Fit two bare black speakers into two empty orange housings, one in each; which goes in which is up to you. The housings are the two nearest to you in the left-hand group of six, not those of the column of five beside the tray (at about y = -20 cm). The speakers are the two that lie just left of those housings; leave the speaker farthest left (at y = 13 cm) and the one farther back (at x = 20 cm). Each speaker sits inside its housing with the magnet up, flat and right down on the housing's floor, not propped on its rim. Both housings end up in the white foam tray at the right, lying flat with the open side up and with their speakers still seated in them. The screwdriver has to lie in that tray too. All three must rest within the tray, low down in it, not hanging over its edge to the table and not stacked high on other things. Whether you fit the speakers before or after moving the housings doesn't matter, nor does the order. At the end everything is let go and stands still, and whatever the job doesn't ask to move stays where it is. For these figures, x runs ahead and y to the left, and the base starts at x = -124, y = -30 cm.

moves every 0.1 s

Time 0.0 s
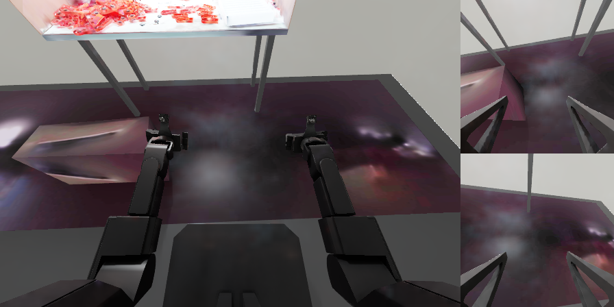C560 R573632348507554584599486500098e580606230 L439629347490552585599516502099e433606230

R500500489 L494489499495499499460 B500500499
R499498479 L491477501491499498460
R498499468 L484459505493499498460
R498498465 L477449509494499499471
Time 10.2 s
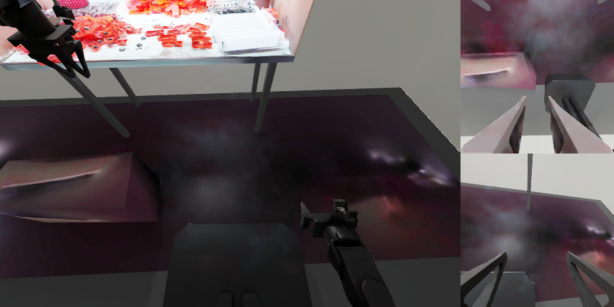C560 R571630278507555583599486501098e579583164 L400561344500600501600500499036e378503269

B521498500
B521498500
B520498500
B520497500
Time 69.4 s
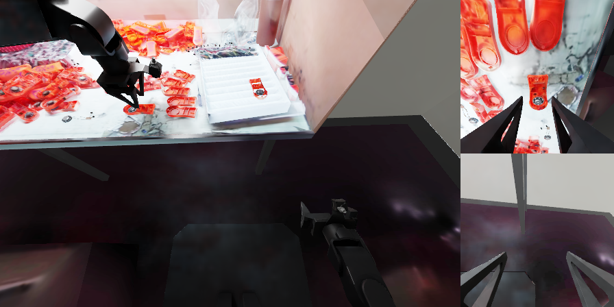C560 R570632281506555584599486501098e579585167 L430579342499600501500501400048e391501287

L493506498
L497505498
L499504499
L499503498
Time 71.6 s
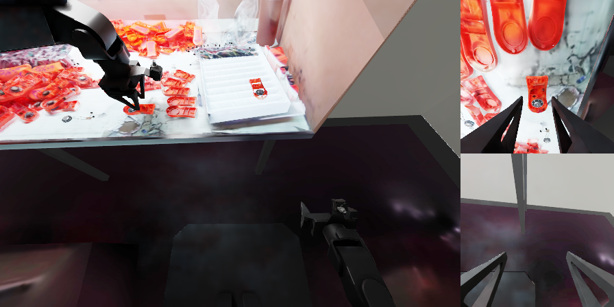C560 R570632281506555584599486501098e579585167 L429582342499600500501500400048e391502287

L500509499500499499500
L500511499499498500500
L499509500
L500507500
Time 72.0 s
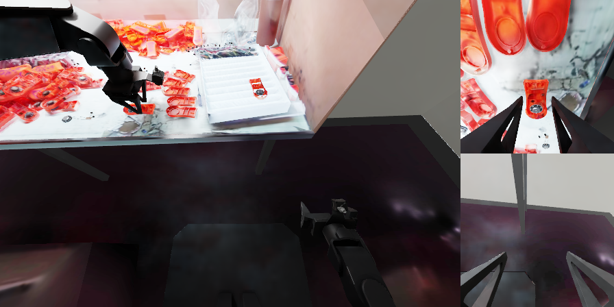C560 R570632281506555584599486501098e579585167 L429585341499600500502500400048e391504288

L500508501
L500507501
L501506502
L501502502
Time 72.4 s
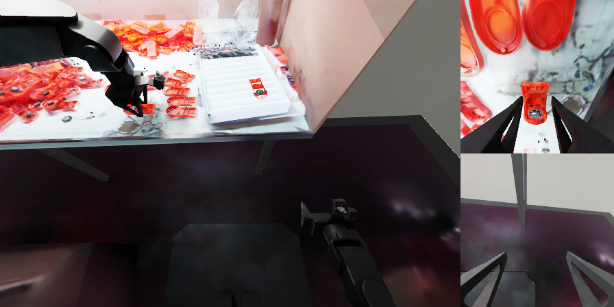C560 R570632281506555584599486501098e579585167 L429588341499600499503499400048e391505288

L502500502
L502499502
L502499502
L502499502
L502499502
L501499502
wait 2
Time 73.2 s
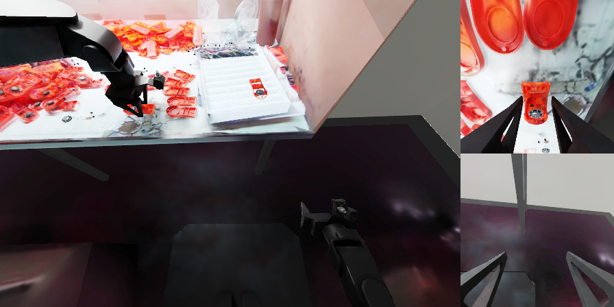C560 R570632281506555584599486501098e579585167 L428588341499600499503500400048e391505288

hold
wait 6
L502499500500500500472
L502499501501500500472
L502499500500500499481
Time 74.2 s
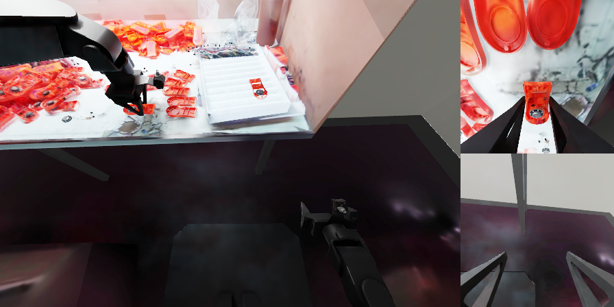C560 R570632281506555584599486501098e579585167 L428588342499600500504500400040e391505288

L502499499500501499481
L501499499500501500481
L500499499
L501492499
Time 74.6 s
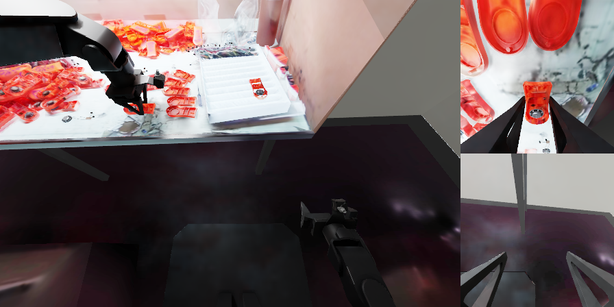C560 R570632281506555584599486501098e579585167 L429588342500600501504501400040e391505288

L501486499
L505475499500498499490
L506465502501496499490
L514463505502491500490
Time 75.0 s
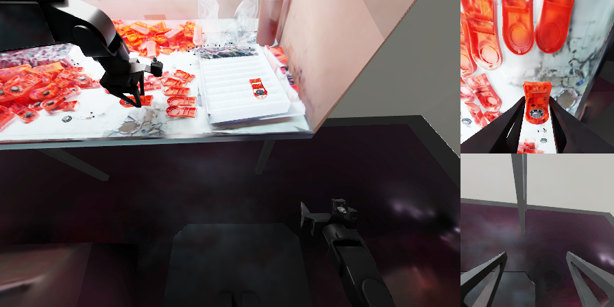C560 R570632281506555584599486501098e579585167 L431579343501600500510500401040e391501288

L522472503500486500490
L530483501499487501490
L533488502500486501490
L533493501500485500490
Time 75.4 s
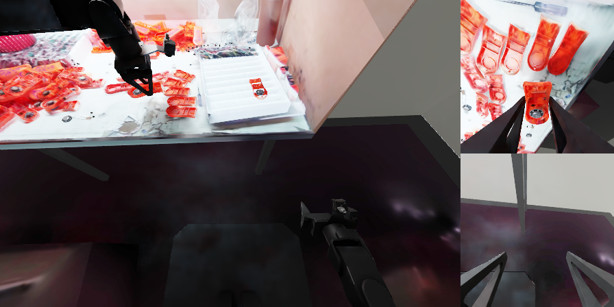C560 R570632281506555584599486501098e579585167 L441573346501600501536500407040e395497290

L532496500500485500490
L532496500499485501490
L534496500499485500490
L534496502500486500490
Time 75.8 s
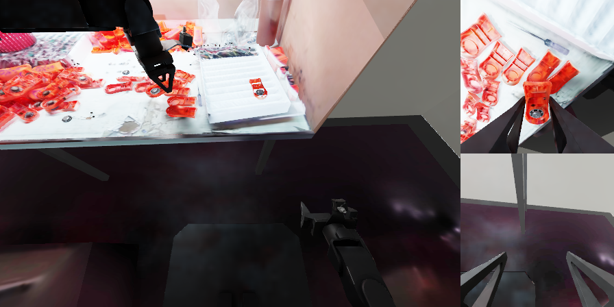C560 R570632281506555584599486501098e579585167 L452573348500600501560501420040e402496295

L533497501499485500490
L533499500499484500490
L535498501500485499490
L535498501499485499490e528492514
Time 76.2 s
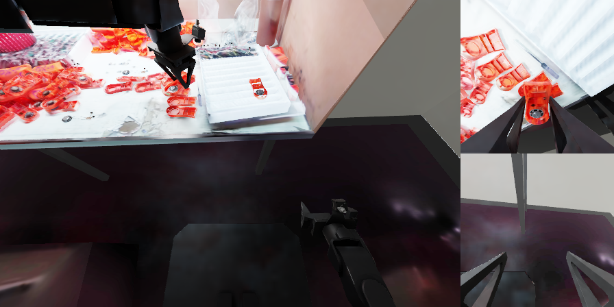C560 R570632281506555584599486501098e579585167 L465572351500600501579500439040e411495301

L534498501499485500490e530492514
L531498503500485502490
L530498503499483500490
L529498506500482500490
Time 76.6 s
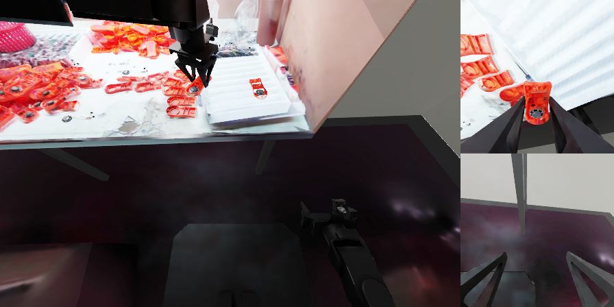C560 R570632281506555584599486501098e579585167 L477572352499600501592501461040e423494306

L532497507501483499490
L533501504499483499490
L531503504498482499490
L531502506499482499490
